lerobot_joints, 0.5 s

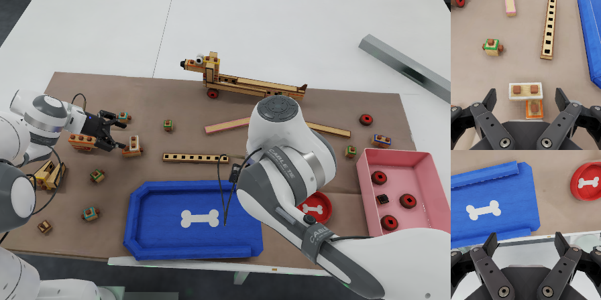R joints 16 -22 25 -125 10 104 44, 309 -80 257, 0 0 -100, -10 -99 0, 87. L joints 3 9 7 -124 -54 116 124, 554 383 92, 14 -70 -70, -98 -20 1, 88. Camera 0 -1 975, 51 1 -86, 6 -100 2
{"right_j1.pos": 15.8, "right_j2.pos": -22.0, "right_j3.pos": 24.7, "right_j4.pos": -125.2, "right_j5.pos": 9.6, "right_j6.pos": 103.9, "right_j7.pos": 44.1, "right_grip.pos": 100, "left_j1.pos": 3.2, "left_j2.pos": 8.9, "left_j3.pos": 7.4, "left_j4.pos": -124.0, "left_j5.pos": -54.2, "left_j6.pos": 116.1, "left_j7.pos": 124.4, "left_grip.pos": 100}

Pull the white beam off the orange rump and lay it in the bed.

{"right_j1.pos": 15.8, "right_j2.pos": -22.0, "right_j3.pos": 24.7, "right_j4.pos": -125.2, "right_j5.pos": 9.6, "right_j6.pos": 103.9, "right_j7.pos": 44.1, "right_grip.pos": 100, "left_j1.pos": 2.6, "left_j2.pos": 12.0, "left_j3.pos": 5.7, "left_j4.pos": -124.8, "left_j5.pos": -56.8, "left_j6.pos": 120.1, "left_j7.pos": 126.8, "left_grip.pos": 100}
